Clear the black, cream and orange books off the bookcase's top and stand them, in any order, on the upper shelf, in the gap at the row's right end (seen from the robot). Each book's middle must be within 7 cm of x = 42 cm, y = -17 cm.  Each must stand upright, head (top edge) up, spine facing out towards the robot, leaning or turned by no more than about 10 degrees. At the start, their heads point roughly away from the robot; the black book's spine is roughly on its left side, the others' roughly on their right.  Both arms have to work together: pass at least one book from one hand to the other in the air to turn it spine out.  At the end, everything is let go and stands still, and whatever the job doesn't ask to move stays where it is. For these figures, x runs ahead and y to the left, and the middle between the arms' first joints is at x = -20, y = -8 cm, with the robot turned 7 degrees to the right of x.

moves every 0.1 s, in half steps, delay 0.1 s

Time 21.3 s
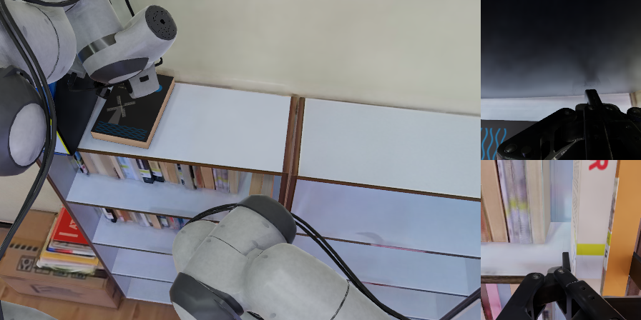C557 R509793387514508599599497486060e495668315 L414718446444578528524483596000e417603332

R505476462511504502500
R508476464509504502500
R506472468513502504500
R507468474517502505500
R508470478515502505460
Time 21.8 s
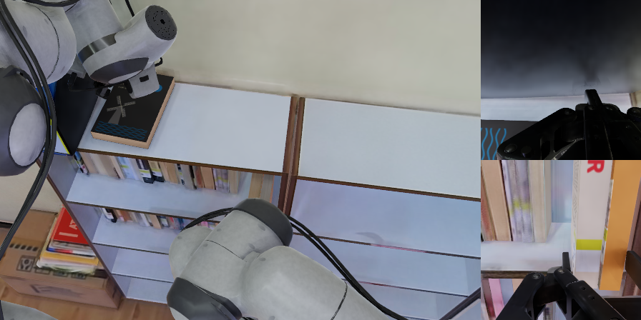C557 R508792384514505599599497486060e494668314 L414718446444578528524483596000e417603332

R508476480513502504460
R509478482511502504460
R509478482509502502468
R507478484509502502478
R505482485507502503488
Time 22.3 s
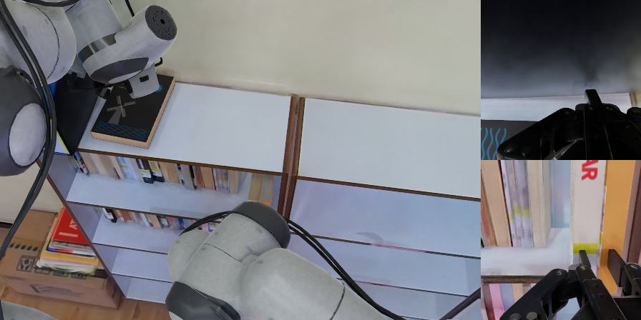C557 R509790383514503599599498486021e494669313 L414718446444578528524483596000e417603332

R504488487
R503492493
R502496498
hold
hold
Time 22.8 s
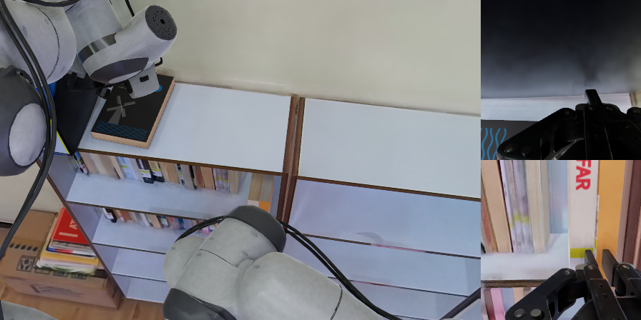C557 R509789381515500599599500485014e493669311 L414718446444578528524483596000e417603332

hold
hold
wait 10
R503502518500500498506
R507502539500500498506
R510502563
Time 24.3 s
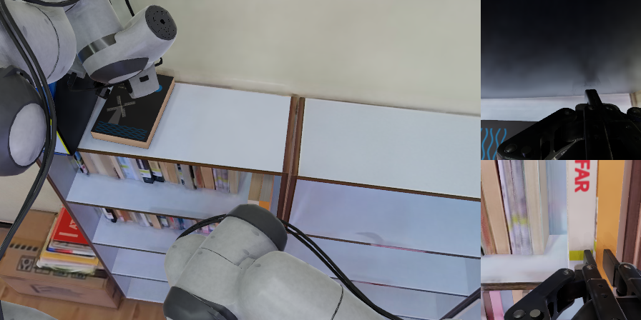C557 R510788382516500599599500484020e493669312 L413718446444578528524483596000e417603332

R509504584
R505508595
R505510603
R503510603
R503510601
